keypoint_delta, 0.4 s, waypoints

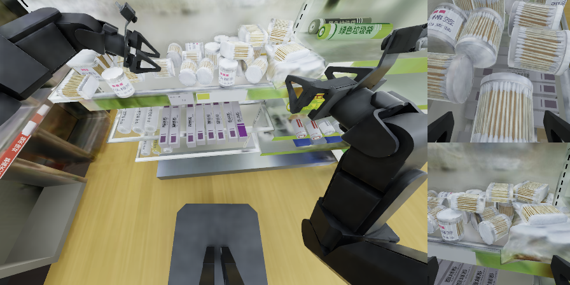R 208 167 260, -29 7 95, 96 -1 29, 99. L -197 241 464, 81 55 22, 23 5 -97, 79. Base. Camera 295, 0 87 50, 100 0 0

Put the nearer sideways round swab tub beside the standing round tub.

R500500500 L501500500500503498497502506 B500500500
